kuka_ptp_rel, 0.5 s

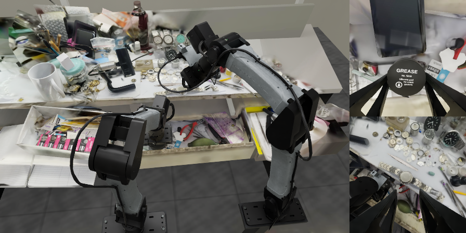R joints 32 107 116 -67 0 -1, 388 10 258, 45 28 -85, 55 -84 1, 46. L joints -19 92 51 -33 -5 -17, 304 140 26, 27 -1 -96, -3 -100 0, 70. Camera -221 122 812, 63 -6 -77, -9 -100 0

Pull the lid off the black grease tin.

R: PTP_REL {A1 -0.18, A2 0.77, A3 1.29, A4 -1.06, A5 -0.02, A6 -0.21}
R: GRIP(45.5)
L: GRIP(29.2)
